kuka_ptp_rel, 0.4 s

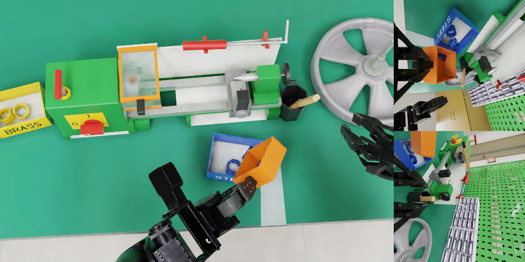R joints -10 -79 52 -103 -64 -22 10, 474 -283 191, 76 60 -24, 62 -78 0, 29. L joints 11 18 -31 -126 89 22 43, 359 -64 159, 59 -64 -49, 9 -55 83, 16. Camera 139 38 1089, 35 -1 -94, -3 -100 0

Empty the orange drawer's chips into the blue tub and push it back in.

R: GRIP(31.7)
L: PTP_REL {A1 3.39, A2 -4.07, A3 5.13, A4 3.38, A5 21.76, A6 -12.45, A7 -1.67}
L: GRIP(0.0)
